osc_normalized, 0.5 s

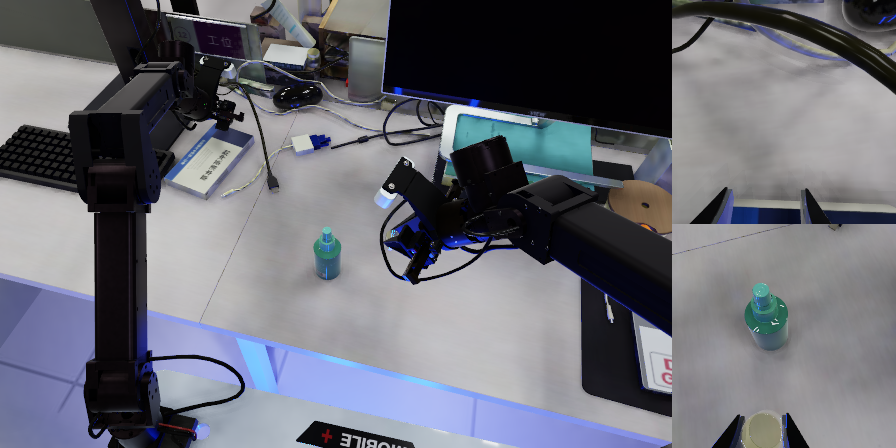R 285 -3 166, 20 67 -71, 96 -30 -1, 20. L 614 399 42, 60 -13 -79, -20 -98 1, 34. Camera -121 0 725, 59 12 -80, 20 -98 0

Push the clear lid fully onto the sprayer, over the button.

[0.000, 0.000, 0.000, 0.000, 0.000, 0.000, 1.00, 0.089, -0.032, -0.095, -0.002, 0.015, -0.048, 0.26]
